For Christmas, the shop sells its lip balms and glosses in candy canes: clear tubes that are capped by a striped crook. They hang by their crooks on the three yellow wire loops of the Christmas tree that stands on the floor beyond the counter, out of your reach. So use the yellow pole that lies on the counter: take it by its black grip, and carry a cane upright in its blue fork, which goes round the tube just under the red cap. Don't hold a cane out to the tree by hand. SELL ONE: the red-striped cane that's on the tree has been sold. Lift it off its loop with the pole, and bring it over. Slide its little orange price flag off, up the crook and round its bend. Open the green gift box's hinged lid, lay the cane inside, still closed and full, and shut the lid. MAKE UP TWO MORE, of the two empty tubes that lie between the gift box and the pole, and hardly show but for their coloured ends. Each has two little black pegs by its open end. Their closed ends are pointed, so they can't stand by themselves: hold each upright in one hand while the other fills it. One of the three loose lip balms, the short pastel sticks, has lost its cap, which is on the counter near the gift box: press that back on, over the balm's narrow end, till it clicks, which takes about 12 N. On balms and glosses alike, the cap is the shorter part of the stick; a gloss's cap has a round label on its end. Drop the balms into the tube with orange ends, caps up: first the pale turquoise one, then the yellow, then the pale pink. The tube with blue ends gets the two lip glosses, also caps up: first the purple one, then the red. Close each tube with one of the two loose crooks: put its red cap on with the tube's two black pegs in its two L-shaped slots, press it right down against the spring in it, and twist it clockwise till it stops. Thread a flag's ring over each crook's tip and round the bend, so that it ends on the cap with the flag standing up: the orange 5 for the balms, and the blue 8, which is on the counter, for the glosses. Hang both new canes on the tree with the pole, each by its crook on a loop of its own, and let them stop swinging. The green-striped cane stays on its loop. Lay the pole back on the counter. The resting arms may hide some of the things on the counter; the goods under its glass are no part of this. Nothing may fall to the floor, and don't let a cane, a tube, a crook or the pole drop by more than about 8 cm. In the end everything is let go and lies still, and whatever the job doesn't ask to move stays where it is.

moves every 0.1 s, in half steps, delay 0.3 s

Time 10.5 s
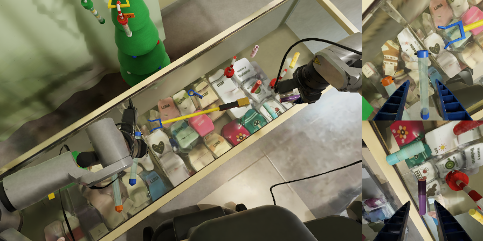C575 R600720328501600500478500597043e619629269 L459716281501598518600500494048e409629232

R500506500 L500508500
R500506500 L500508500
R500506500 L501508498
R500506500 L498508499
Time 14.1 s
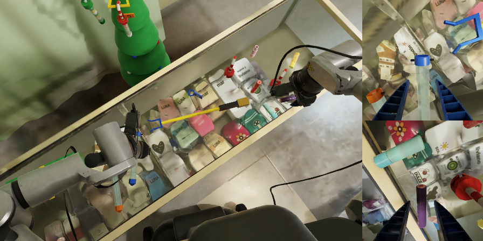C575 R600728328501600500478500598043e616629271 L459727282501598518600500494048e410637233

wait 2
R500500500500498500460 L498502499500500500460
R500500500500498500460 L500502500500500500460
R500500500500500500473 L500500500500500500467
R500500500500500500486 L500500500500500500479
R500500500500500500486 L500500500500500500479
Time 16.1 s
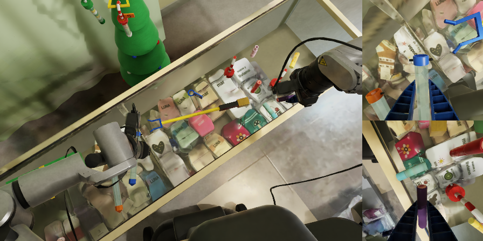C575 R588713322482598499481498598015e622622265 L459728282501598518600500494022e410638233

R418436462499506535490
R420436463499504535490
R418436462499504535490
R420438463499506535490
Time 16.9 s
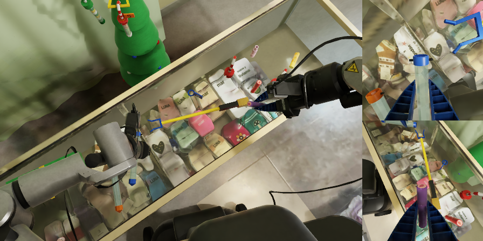C575 R552686307434575500493494600015e629612253 L459728282501598518600500494022e410638233

R419438458497506535490
R419440458497504535490
R419438458497504535490
R419440458497506535490
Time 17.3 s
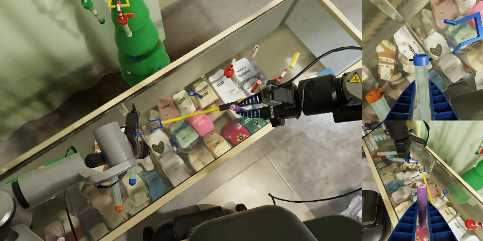C575 R534673299416555503499494600015e631609249 L459728282501598518600500494022e410638233

R417438458497504535490
R418440454495504534490
R418438456497504535490
R418440454497502535490
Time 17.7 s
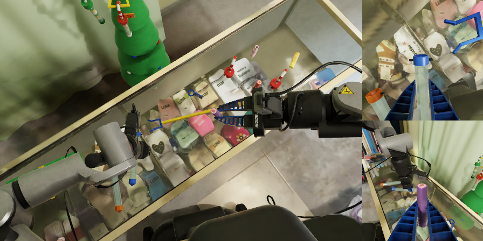C575 R517660292405531506505496600015e631610249 L459728282501598518600500494022e410638233

R429448460496502530490
R442458466496502526490
R469476479498500514490
R490488491
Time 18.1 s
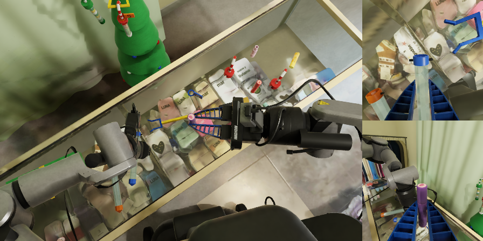C575 R501648284401507509509499600015e630618253 L459728282501598518600500494022e410638233

R499496497
R501496498
hold
R500496500
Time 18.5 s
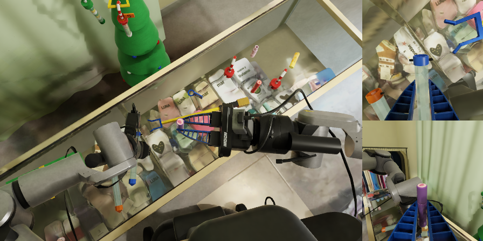C575 R497645282400501510510500600015e630626255 L459728282501598518600500494022e410637233

R498496499
R499496497
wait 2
L500474500
L502448501501502498490
L508432507510506495490
L515432507517508493490
L524446504525510487490
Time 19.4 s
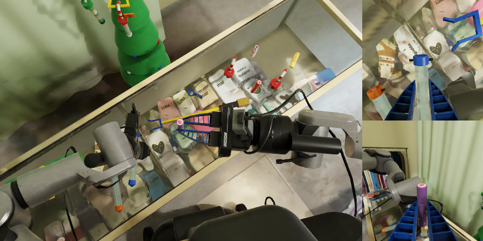C575 R497645282400501509509500600015e630626255 L459723281502599517600499493022e409635231

L528458505530512485490
L528468499530512485490
L530468499530514485490
L528468497528514484490e475518443
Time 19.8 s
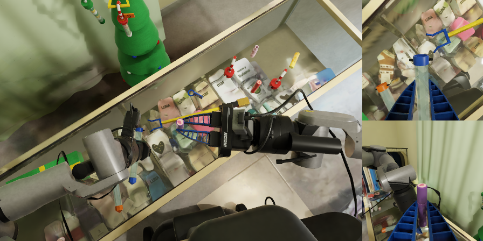C575 R497644282400501509509500600015e630626255 L464712283512594533599493485022e404631224

L528468499530512485490e478524440
L528470499530512485490
L528470497528514484490
L526470498528514484490
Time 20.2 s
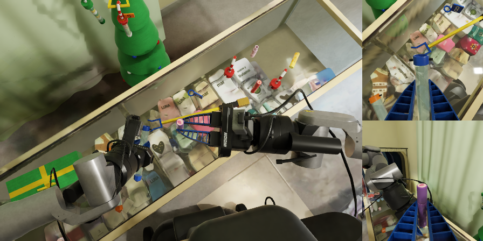C575 R497644282400501509509500600015e630626255 L471705283526581552595487473022e399631214

L527472496528512486490e491530444
L522476497523510489490e493538451
L520480496519508487490
L509490499511504493490
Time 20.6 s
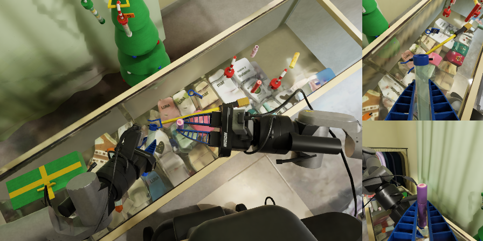C575 R497644282400501509509500600015e630626255 L477698284540564565590484460022e397634204

hold
hold
hold
L504498501502502501490e500502500
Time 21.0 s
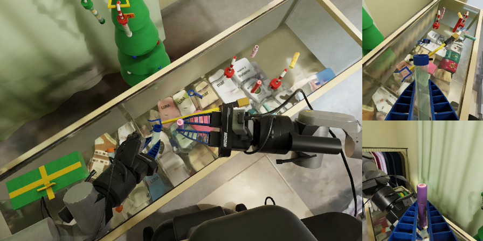C575 R497644282400501509509500600015e630626255 L479696283546557568588482455022e396638198

L520498498503510497490e502510501
L541498497507518492490e503524499
L554496497511524487490e504536499
L561488495516528482490e508542496
L560478497524526478490e511548493
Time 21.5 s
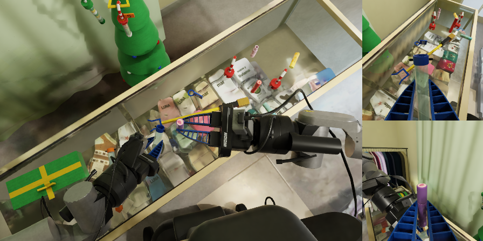C575 R497644282400501509509500600015e630626255 L484695283553553566584482448022e397641198

L558470498529524476490e514554490
L547462499532520473490e516556489
L532454504535512471490e518554485
L517454506538506475490e521554482
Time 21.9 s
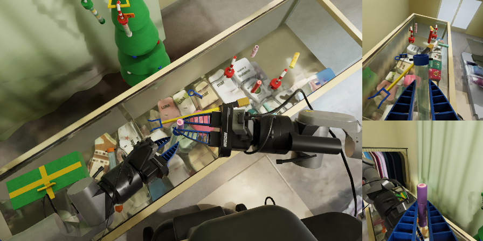C575 R497644282400501509509500600015e630626255 L497690282573533561568483428022e399650197

L504454508537500477490e521548482
L494460506534496480490e519542481
L485466506529492482490e518534483
L484476505521492488490e513526485
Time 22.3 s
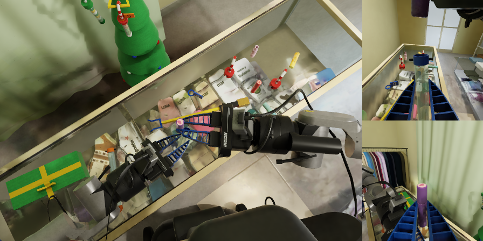C575 R497644282400501509509500600015e630626255 L502680282580500560560493420022e402660194

L488486504511494493490e509514492
L495494503505498497490e503506497
hold
hold
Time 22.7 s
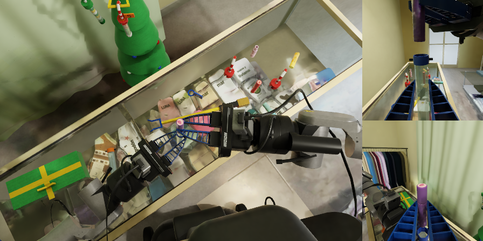C575 R497644282400501509509500600015e630626255 L499674283576483562563500423022e405666191

hold
hold
R500504500
R499506502
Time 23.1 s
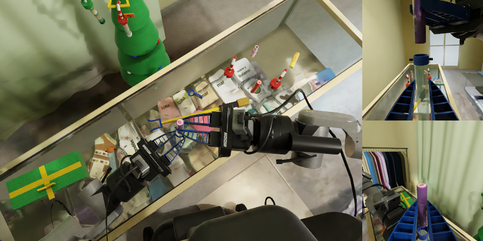C575 R497645282400501509509500600015e630626255 L499674283576483562563500423022e405666191

R499508502
R502506501
R500506500
R500508500
R500510500497500501490
R501508503
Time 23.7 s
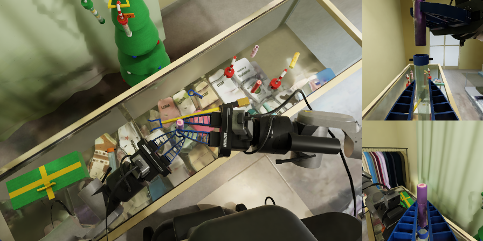C575 R497645282400501509509500600015e630627255 L499674283576482562563500423022e405666191

R501506503
R500508500
R500508500
R500506500
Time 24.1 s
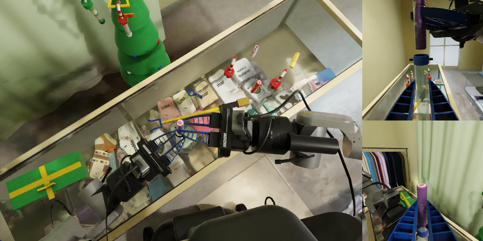C575 R497647282400501509509501600015e630628255 L499674283576482562563500423022e405666191

R500506500
R500508500
R500508500
R500508500
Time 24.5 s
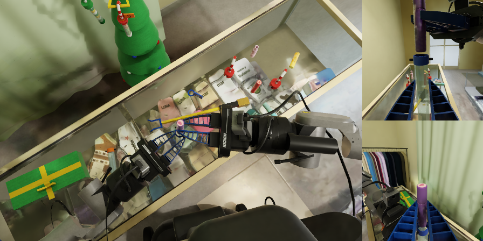C575 R497648282400500509509501600015e630628255 L499674283576482562563500423022e405666191

R500508500
R500506500
R500506500
R500508500
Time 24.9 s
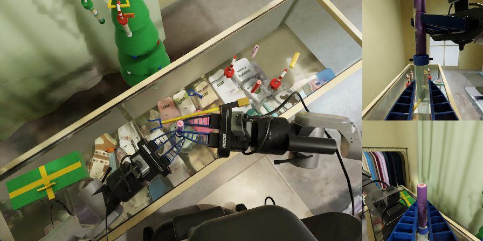C575 R497649282400501509509501600015e630629256 L499674283576482562563500423022e405666191

R500510500
R500510500
R500508500
R500508500
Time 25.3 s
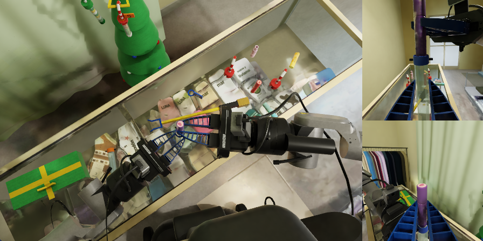C575 R497650282400500509509501600015e630630256 L499674283576482562563500423022e405666191

R500508500
R500510500
R500510500
R500508500
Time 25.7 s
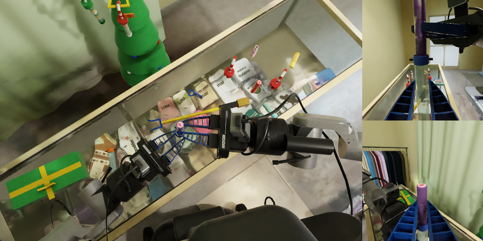C575 R497651282400501509509501600015e629631256 L499674283576482562563500423022e405666191

R500506500
hold
hold
hold
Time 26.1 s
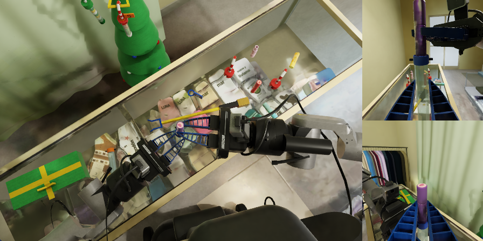C575 R497652282400500509509501600015e629632256 L499674283576482562563500423022e405666191

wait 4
R500500500500500500526
R500500500500500500526
R500500500500500500520
hold
hold
